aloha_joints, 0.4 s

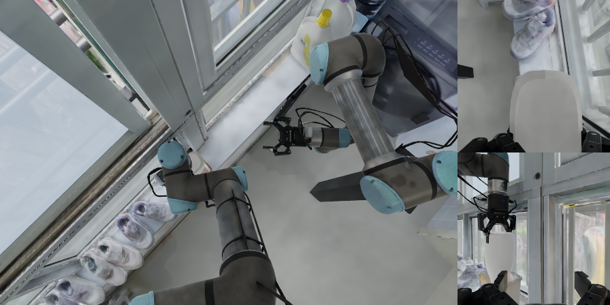R joints 62 5 116 -302 -20 -180, 453 -157 263, 75 66 0, 66 -75 0, 88. L joints 56 -51 106 -144 -88 62, 570 137 278, 1 3 -100, 99 -10 1, 71. Camera 365 119 1364, 12 -13 -98, -72 -69 0
[0.979, -0.886, 1.846, -2.519, -1.536, 1.084, 0.81, 1.078, 0.089, 2.031, -5.266, -0.350, -3.134, 1.00]

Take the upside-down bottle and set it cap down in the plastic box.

[0.983, -0.764, 1.829, -2.618, -1.544, 1.090, 0.36, 1.078, 0.089, 2.032, -5.266, -0.350, -3.134, 1.00]
